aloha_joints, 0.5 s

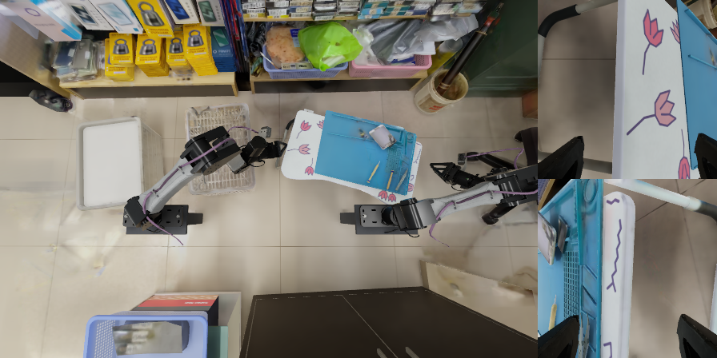R joints -74 177 120 -65 -43 -64, 210 -720 280, 55 56 -62, -14 -67 -73, 63. L joints -53 163 73 55 5 -58, 305 -34 297, 42 -71 -57, -16 -67 72, 72. Camera 0 -1 1296, 16 1 -99, 0 -100 -1
[-0.928, 2.849, 1.275, 0.967, 0.086, -1.010, 0.80, -1.296, 3.085, 2.103, -1.142, -0.749, -1.116, 0.70]

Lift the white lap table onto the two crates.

[-0.951, 2.954, 1.350, 1.015, 0.075, -1.019, 0.81, -1.317, 3.180, 2.206, -1.288, -0.810, -1.139, 0.71]
